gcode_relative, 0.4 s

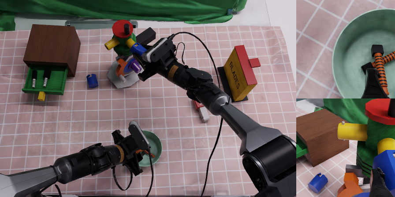R 440 15 211, 63 70 -33, 75 -67 0, 35. L 174 19 65, 28 -44 -85, -85 -52 -1, 29. Camera 10 -3 912, 37 -1 -93, 1 -100 1

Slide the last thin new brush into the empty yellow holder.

T1 G91 G1 X0.0 Y0.0 Z0.0 A0.0 B0.0 C0.0 S0.0
T2 G91 G1 X5.5 Y34.5 Z48.3 A-0.2 B-0.6 C2.8 S29.7
